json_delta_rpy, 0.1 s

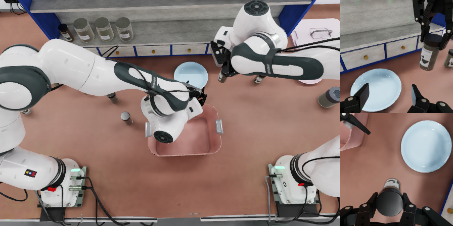R 417 -225 221, 1 1 -100, 96 28 1, 45. L 360 -89 185, 79 -41 -46, -45 -89 1, 72. Camera -88 27 1045, 35 0 -94, -1 -100 -1

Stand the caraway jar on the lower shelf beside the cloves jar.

{"right": {"position": {"x": 0.3, "y": 9.8, "z": 0.7}, "rotation": {"roll": -0.3, "pitch": 0.0, "yaw": 4.2}, "grip": 0.06}, "left": {"position": {"x": -0.3, "y": -0.1, "z": -0.3}}}
